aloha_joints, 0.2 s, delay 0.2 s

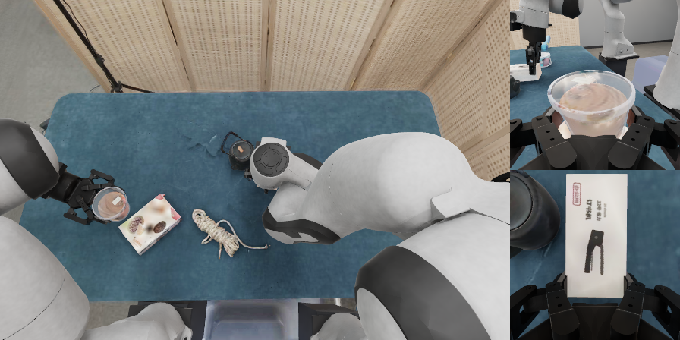R joints 21 15 2 -146 -40 169 24, 430 -31 51, 22 -2 -98, -11 -99 0, 56. L joints 14 35 32 -118 -37 70 132, 306 380 137, -28 -92 -26, -96 29 0, 71. Camera 140 -3 854, 37 2 -93, 5 -100 0
[0.244, 0.615, 0.564, -2.061, -0.647, 1.216, 2.307, 0.84, 0.372, 0.257, 0.043, -2.546, -0.702, 2.956, 0.419, 0.65]

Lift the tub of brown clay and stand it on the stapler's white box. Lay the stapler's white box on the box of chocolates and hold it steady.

[0.245, 0.616, 0.563, -2.058, -0.646, 1.210, 2.306, 0.37, 0.304, 0.003, 0.225, -2.602, -0.326, 2.778, 0.057, 0.18]
